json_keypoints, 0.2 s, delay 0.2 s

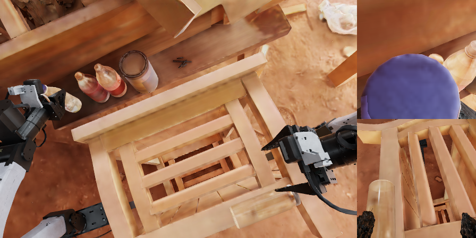R -30 -154 381, 3 82 -57, 98 -13 -13, 80. L 393 330 196, 78 -39 -49, -39 -91 11, 51. Camera -9 -8 890, 26 0 -97, -32 -94 -9
{"right": {"points": [-33.2, -252.4, 449.0, -79.2, -147.5, 387.3, 19.5, -160.1, 373.9]}, "left": {"points": [299.6, 376.6, 255.2, 379.1, 297.4, 200.0, 406.5, 362.1, 191.9]}}

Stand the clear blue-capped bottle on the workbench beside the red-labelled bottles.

{"right": {"points": [-91.8, -277.9, 431.7, -145.5, -201.0, 341.3, -44.0, -202.6, 336.8]}, "left": {"points": [338.2, 391.4, 175.5, 437.3, 346.8, 117.8, 445.0, 400.4, 115.0]}}
